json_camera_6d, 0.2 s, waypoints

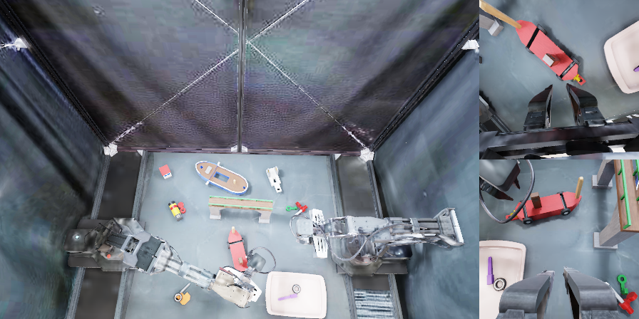R 201 269 1041, -58 35 74, 2 -90 44, 9. L -14 428 1101, -8 11 99, 82 57 0, 29. Camera 1251, 1 -44 -90
{"right": {"position": [0.201, 0.269, 1.041], "rotation": [-0.815, -0.267, -0.514, 0.019, -0.899, 0.438], "gripper": 0.009}, "left": {"position": [-0.014, 0.428, 1.101], "rotation": [0.567, -0.812, 0.137, 0.820, 0.572, 0.003], "gripper": 0.029}}

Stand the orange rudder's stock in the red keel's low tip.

{"right": {"position": [0.198, 0.268, 1.039], "rotation": [-0.812, -0.272, -0.517, 0.022, -0.898, 0.439], "gripper": 0.009}, "left": {"position": [-0.019, 0.425, 1.094], "rotation": [0.689, -0.700, 0.187, 0.719, 0.693, -0.053], "gripper": 0.030}}
